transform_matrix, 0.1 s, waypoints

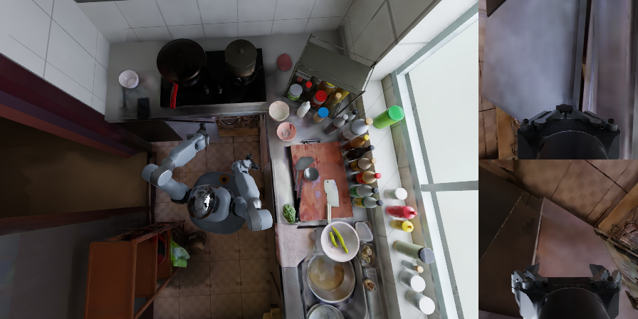R 348 -248 -118, 40 -34 -85, 69 72 3, 88. L 544 186 -100, 67 17 -72, 70 18 69, 0. Camera 62 -198 1366, 18 5 -98, 20 -98 -1
right matrix: -0.602 0.691 0.400 0.348 0.601 0.722 -0.343 -0.248 -0.526 0.034 -0.850 -0.118; gripper: 0.088
left matrix: -0.246 0.700 0.670 0.544 0.969 0.175 0.173 0.186 0.004 0.692 -0.722 -0.100; gripper: 0.000

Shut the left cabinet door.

right matrix: -0.608 0.697 0.380 0.340 0.600 0.717 -0.355 -0.254 -0.520 0.012 -0.854 -0.122; gripper: 0.090
left matrix: -0.248 0.698 0.672 0.574 0.969 0.179 0.171 0.188 -0.001 0.693 -0.721 -0.100
